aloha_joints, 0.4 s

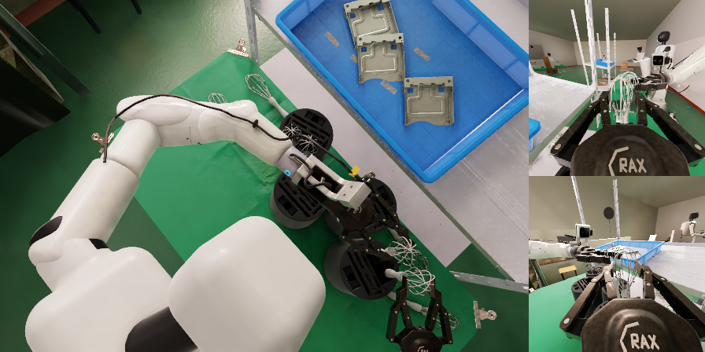R joints 46 -8 -65 70 37 -82 -53, 423 -255 399, 69 72 11, 72 -69 -2, 49. L joints -95 61 73 -73 18 43 5, 442 -195 401, 13 -99 4, -99 -13 2, 47. Camera 240 -7 1109, 14 15 -98, 75 -66 0
[-1.665, 1.071, 1.270, -1.273, 0.311, 0.745, 0.084, 0.48, 0.802, -0.135, -1.136, 1.228, 0.639, -1.424, -0.930, 0.49]

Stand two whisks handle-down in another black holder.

[-1.561, 1.116, 1.250, -1.151, 0.319, 0.826, 0.200, 0.44, 0.764, -0.272, -1.160, 1.109, 0.630, -1.458, -0.998, 0.45]
